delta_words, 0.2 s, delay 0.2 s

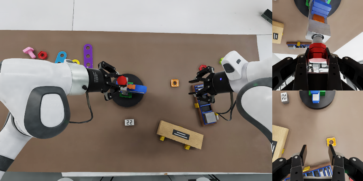R 250 563 102, -44 90 1, 10 4 99, 49. L -44 517 118, 65 75 15, -23 0 97, 37. Camera 765, 2 99 16, 100 -2 0

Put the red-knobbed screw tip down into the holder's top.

R right 0 close 1 L down 9 near 1 tipaway 0 close 37
